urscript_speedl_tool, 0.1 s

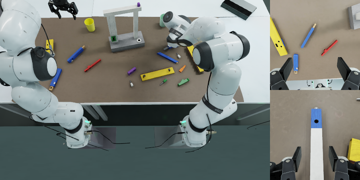R 373 961 891, 52 79 33, 53 1 -85, 52. L -406 699 776, -2 100 -2, 100 2 -9, 88. Camera 1034, 0 92 40, 100 0 0

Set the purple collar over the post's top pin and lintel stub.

speedl(in_tool([0.000, 0.000, 0.000, 0.00, 0.00, 0.00]), a=5) # right
rq_move(103) # right
speedl(in_tool([0.000, 0.000, 0.000, 0.00, 0.00, 0.00]), a=5) # left
rq_move(1) # left
